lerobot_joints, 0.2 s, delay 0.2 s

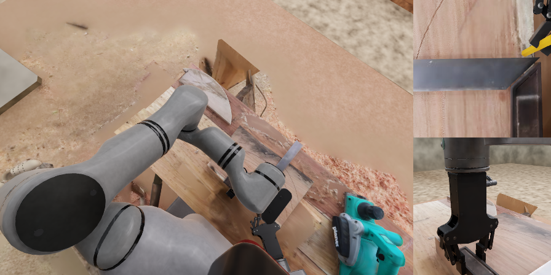R joints -36 102 -121 -92 -63 -44 56, 195 -76 74, 55 75 -38, 81 -59 1, 6. L joints -60 -111 138 97 125 94 -180, 206 39 54, -1 -1 -100, -100 2 1, 30. Camera 126 122 721, 21 17 -96, 68 -74 2
{"right_j1.pos": -35.6, "right_j2.pos": 102.4, "right_j3.pos": -121.2, "right_j4.pos": -92.5, "right_j5.pos": -63.1, "right_j6.pos": -43.7, "right_j7.pos": 56.4, "right_grip.pos": 10, "left_j1.pos": -59.7, "left_j2.pos": -110.9, "left_j3.pos": 137.8, "left_j4.pos": 96.9, "left_j5.pos": 125.2, "left_j6.pos": 94.4, "left_j7.pos": -179.5, "left_grip.pos": 47}

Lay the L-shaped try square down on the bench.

{"right_j1.pos": -38.1, "right_j2.pos": 102.1, "right_j3.pos": -121.5, "right_j4.pos": -92.7, "right_j5.pos": -62.8, "right_j6.pos": -44.8, "right_j7.pos": 54.4, "right_grip.pos": 0, "left_j1.pos": -59.7, "left_j2.pos": -110.9, "left_j3.pos": 137.8, "left_j4.pos": 96.9, "left_j5.pos": 125.2, "left_j6.pos": 94.4, "left_j7.pos": -179.5, "left_grip.pos": 0}
